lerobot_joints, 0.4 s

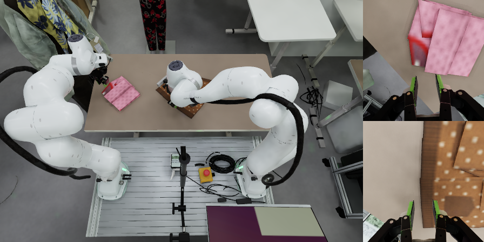R joints 29 12 24 -119 -7 130 8, 370 29 53, 1 1 -100, 76 -65 0, 40. L joints -9 -12 19 -135 5 124 34, 470 473 119, 1 -1 -100, -45 -89 0, 39. Camera -258 16 1129, 43 -1 -90, -1 -100 1
{"right_j1.pos": 29.1, "right_j2.pos": 11.6, "right_j3.pos": 23.7, "right_j4.pos": -119.2, "right_j5.pos": -6.7, "right_j6.pos": 130.0, "right_j7.pos": 7.8, "right_grip.pos": 45, "left_j1.pos": -9.3, "left_j2.pos": -12.1, "left_j3.pos": 19.2, "left_j4.pos": -134.9, "left_j5.pos": 4.6, "left_j6.pos": 124.0, "left_j7.pos": 34.0, "left_grip.pos": 45}

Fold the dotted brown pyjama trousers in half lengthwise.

{"right_j1.pos": 29.6, "right_j2.pos": 12.9, "right_j3.pos": 23.8, "right_j4.pos": -118.3, "right_j5.pos": -7.5, "right_j6.pos": 130.0, "right_j7.pos": 8.6, "right_grip.pos": 45, "left_j1.pos": -9.1, "left_j2.pos": -11.6, "left_j3.pos": 19.5, "left_j4.pos": -134.3, "left_j5.pos": 4.9, "left_j6.pos": 123.5, "left_j7.pos": 34.5, "left_grip.pos": 45}
